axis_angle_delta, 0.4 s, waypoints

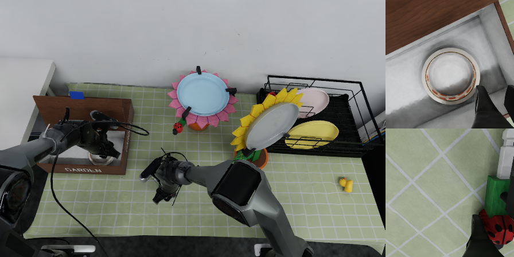R 224 7 19, -1 0 -100, 76 -65 -1, 35. L 332 219 118, 18 -10 -98, -45 -89 1, 21. Camera 5 -2 893, 47 -7 -88, -1 -100 8

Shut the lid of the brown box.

right position: 0.2 0.2 2.3; rotation: 0.33 -0.19 -0.93 1.8; gripper: 1.6
left position: 0.8 0.2 1.9; rotation: -0.27 -0.54 0.79 1.0; gripper: 2.3
